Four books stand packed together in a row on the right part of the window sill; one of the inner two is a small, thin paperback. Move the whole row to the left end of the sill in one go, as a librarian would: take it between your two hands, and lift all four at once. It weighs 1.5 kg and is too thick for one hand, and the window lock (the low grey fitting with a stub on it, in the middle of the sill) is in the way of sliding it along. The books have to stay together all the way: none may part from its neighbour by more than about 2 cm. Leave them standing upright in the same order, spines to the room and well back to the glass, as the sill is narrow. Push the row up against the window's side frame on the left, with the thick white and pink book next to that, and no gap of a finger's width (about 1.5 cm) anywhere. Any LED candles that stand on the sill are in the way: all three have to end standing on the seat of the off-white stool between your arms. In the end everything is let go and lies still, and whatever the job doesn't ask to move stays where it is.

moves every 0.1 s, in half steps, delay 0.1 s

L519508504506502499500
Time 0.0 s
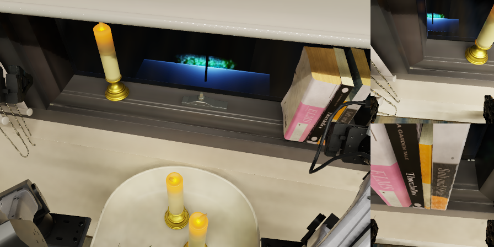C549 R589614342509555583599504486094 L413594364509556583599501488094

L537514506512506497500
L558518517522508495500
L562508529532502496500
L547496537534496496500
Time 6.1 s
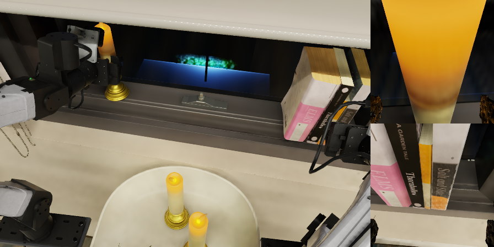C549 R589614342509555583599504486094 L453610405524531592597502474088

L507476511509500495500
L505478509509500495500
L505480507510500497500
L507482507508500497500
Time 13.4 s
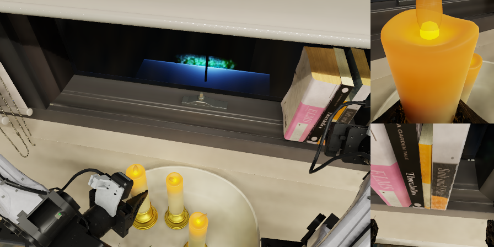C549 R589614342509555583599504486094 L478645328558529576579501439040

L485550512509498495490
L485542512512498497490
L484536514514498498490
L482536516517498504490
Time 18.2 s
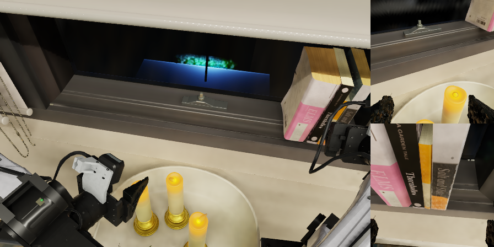C549 R589614342509555583599504486094 L478622327557524578581499441067

R500506502502496500500 L525448523507490505500
R498512504504492500500 L539458536509486505500
R497518508506488499500 L559448539508482501500
R495516509506486499500 L557454519503490496500
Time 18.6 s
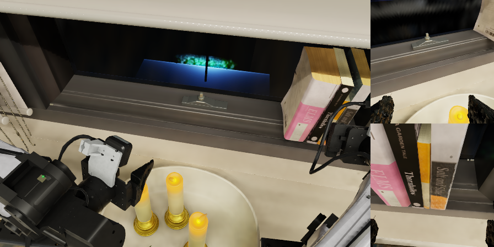C549 R590615342509555583599504487094 L481615332550523583585503448067

R494512513510484497500 L567458518505492493500
R496510515512482497500 L574462525505490493500
R496516517514480496500 L585458536505484489500
R496510515512482497500 L569460522503490488500
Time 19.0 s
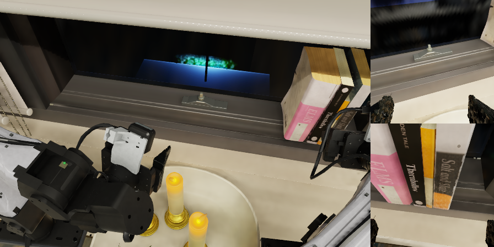C549 R589618342505554584599505491094 L489611337543520588589507455067

R494508515512480497500 L571458522502490486527
R494508515514480496500 L572454528504486485527
R494514515514478496500 L585452540504482485513
R494512513512482497500 L564460531504486485500
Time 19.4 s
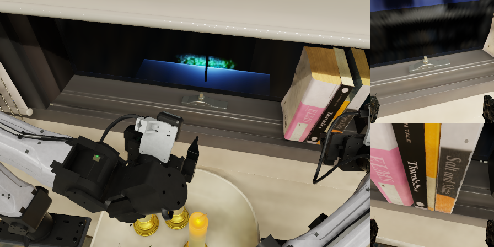C549 R589620344499551586600505498094 L500608341537518591592508461093

R494508515514480496500 L560458531504486485500
R494510515516480496500 L564454532506484485500
R494516515516480496500 L580450543506480485500
R493510511514482496500 L558462533505484487500
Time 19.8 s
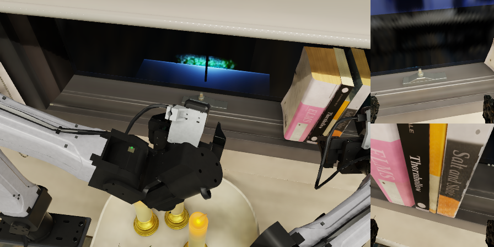C549 R589623345493548587600505505094 L511604346530514594595507469093

R493508511514482496500 L560466527505486487500
R494510513516480496500 L565466522505488487500
R492516513514480498500 L577468523505486487500
R491516511516478498500 L585478516503490490500
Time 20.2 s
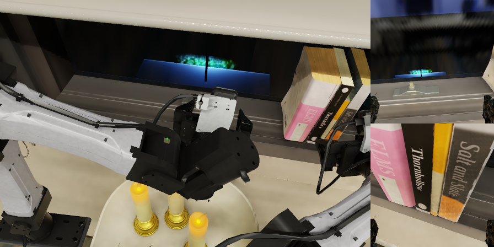C549 R589626346488545588599504512094 L521600350524511596597505475093

R491512511516480496500 L584484508503494494500
R491510509516482496500 L567490504
R491504507514486496500 L556496515
R491496505512490499500 L548494526
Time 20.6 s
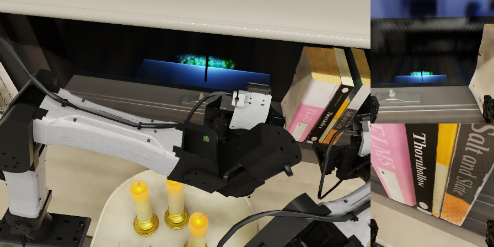C549 R589629348482542589598503519094 L534599350522510597597503478093

R492494503510492499500 L544492533
R492496501508494501500 L542492533499502494500
R492498501506494501500 L533492520499504492500
R494500501504496503500 L534492516497506490500
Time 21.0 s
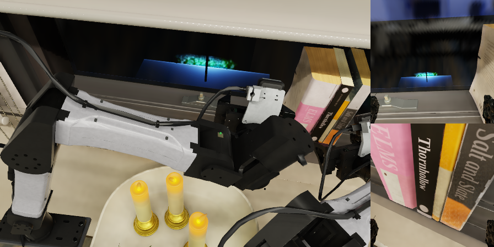C549 R588628348480540590598500521094 L538599354519509598598506481093

R494502501 L534494514497506490500
L536496518497506490500
L535500520497506492500
L536498518497506492500
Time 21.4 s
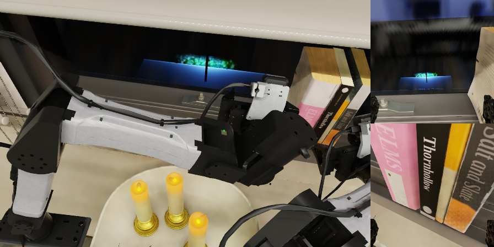C549 R587628348478538590597501523094 L540598356519509598598506481093

L536496518497508490500
L534496514497508490500
L527496511497508490500
L525496509497506490500
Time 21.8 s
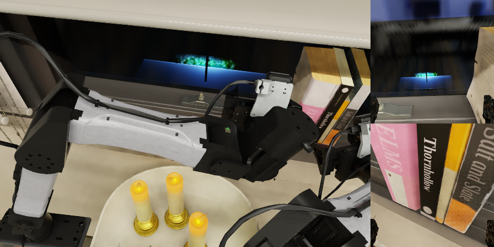C549 R587628348478538590597501523094 L542599358519509598598506480093

L523496507497506490500
L523496507497506490500
L521500506497506492500
L517500506497506492500
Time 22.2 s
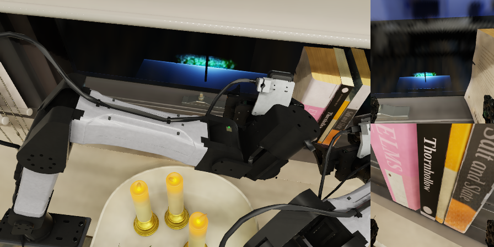C549 R587628348478538590597501523094 L543598358520509598598505479093

L512500503499504494500
L508496501
L504498500
hold
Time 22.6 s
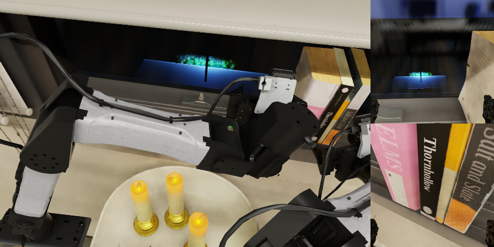C549 R587628348478538590597501523094 L545598359522509597597502477093

hold
hold
hold
R506500513508498501500
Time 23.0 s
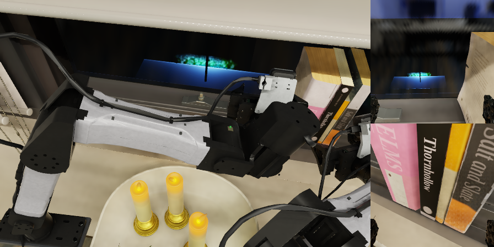C549 R587628348478538590597501523094 L545598359523509597597501477093

R509498527516494500500
R510502533520492502500
R508500535522490501500
R510498533524490499500
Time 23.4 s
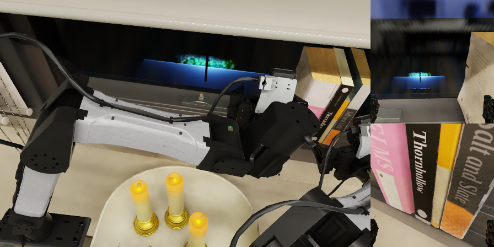C549 R589631351477533591597502524094 L545598359523509597597501477093

R508496531524490497500
R506494532524488497500
R504492532522488497500
R504490530522488497500
